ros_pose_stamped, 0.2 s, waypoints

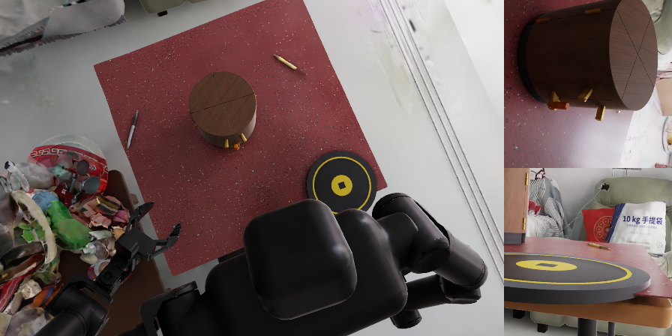R -12 -276 39, 100 2 -7, -7 -10 -99, 30. L 252 246 240, 48 -74 -47, -84 -54 0, 86. Camera 138 42 1349, 12 -5 -99, -38 -92 0
right_pose: {position: {x: -0.0117, y: -0.2760, z: 0.0391}, orientation: {x: -0.547, y: 0.488, z: -0.500, w: 0.462}}
right_gripper: {position: 0.0299}
left_pose: {position: {x: 0.2521, y: 0.2464, z: 0.2397}, orientation: {x: 0.752, y: -0.410, z: 0.454, w: 0.247}}
left_gripper: {position: 0.0856}

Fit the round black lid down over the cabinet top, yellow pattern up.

right_pose: {position: {x: -0.0123, y: -0.2768, z: 0.0291}, orientation: {x: -0.531, y: 0.496, z: -0.506, w: 0.464}}
right_gripper: {position: 0.0300}
left_pose: {position: {x: 0.2519, y: 0.2465, z: 0.2396}, orientation: {x: 0.752, y: -0.410, z: 0.454, w: 0.247}}
left_gripper: {position: 0.0855}
